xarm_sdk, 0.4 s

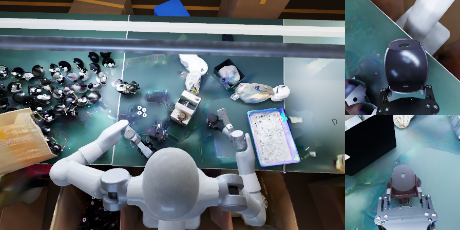R 383 -266 87, 57 29 -77, 46 -89 0, 59. L 200 165 31, -32 -40 -86, -75 67 -3, 59. Camera 62 5 1277, 29 1 -96, 3 -100 0
right.set_servo_cartesian([383.1, -266.2, 86.5, 179.6, -39.5, 27.7])
right.set_gripper_position(712)
left.set_servo_cartesian([200.5, 164.7, 30.6, -178.0, -30.8, -132.8])
left.set_gripper_position(710)

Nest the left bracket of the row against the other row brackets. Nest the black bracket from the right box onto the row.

right.set_servo_cartesian([383.1, -266.3, 92.9, 179.8, -39.4, 27.5])
right.set_gripper_position(223)
left.set_servo_cartesian([200.0, 165.0, 44.9, -177.7, -30.7, -133.2])
left.set_gripper_position(216)
